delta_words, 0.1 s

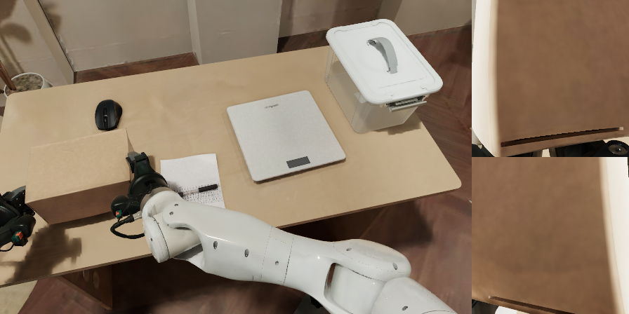R -228 679 406, -51 45 74, -10 -88 47, 73. L -440 678 360, 18 44 88, 12 88 -46, 0. Camera 791, 0 84 55, 100 0 0

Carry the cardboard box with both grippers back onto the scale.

R right 20 up 16 away 7 ccw 1 tipleft 1 close 1 L right 35 up 14 away 13 tipaway 1 cw 1
